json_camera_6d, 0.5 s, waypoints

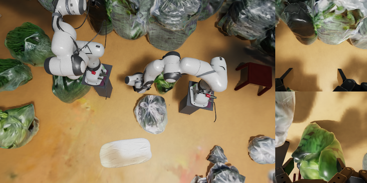R 119 -80 1730, 61 5 79, -32 -90 31, 88. L -350 -653 1271, 8 -16 98, 98 19 -5, 88. Camera 1901, 2 -32 -95
{"right": {"position": [0.119, -0.080, 1.730], "rotation": [-0.727, 0.442, 0.526, -0.322, -0.895, 0.307], "gripper": 0.088}, "left": {"position": [-0.350, -0.653, 1.271], "rotation": [0.174, -0.969, -0.173, 0.981, 0.186, -0.053], "gripper": 0.088}}

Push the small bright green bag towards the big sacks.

{"right": {"position": [0.163, -0.044, 1.865], "rotation": [-0.751, 0.414, 0.515, -0.287, -0.906, 0.310], "gripper": 0.088}, "left": {"position": [-0.350, -0.653, 1.271], "rotation": [0.174, -0.969, -0.173, 0.981, 0.185, -0.054], "gripper": 0.088}}
